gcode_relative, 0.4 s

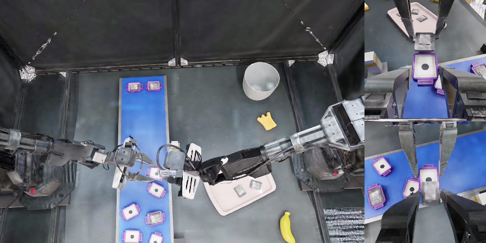R -33 52 133, 15 71 -68, 97 -23 -2, 28. L -22 103 107, -20 -83 -52, -97 24 1, 37. Camera -238 21 1019, 39 -2 -92, -6 -100 0

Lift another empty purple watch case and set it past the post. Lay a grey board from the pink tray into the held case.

T1 G91 G1 X5.2 Y22.2 Z-10.5 A0.0 B-0.2 C0.6 S21.7
T2 G91 G1 X0.0 Y0.0 Z0.0 A0.0 B0.0 C0.0 S26.3
